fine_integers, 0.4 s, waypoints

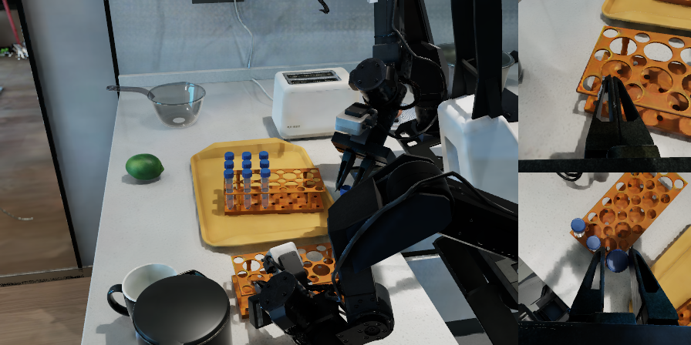R 268 14 182, 46 49 -74, 73 -68 0, 20. L 429 119 67, 38 -88 -29, -92 -39 -4, 0. Camera 491 745 658, -8 -85 -51, -100 10 0
26768,1430,18247,-24670,-10766,-9533,2037,42944,11908,6690,17449,-11993,13269,0

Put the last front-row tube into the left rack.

26709,1499,17426,-24719,-10773,-9473,968,42282,12248,5208,17914,-11721,12737,0
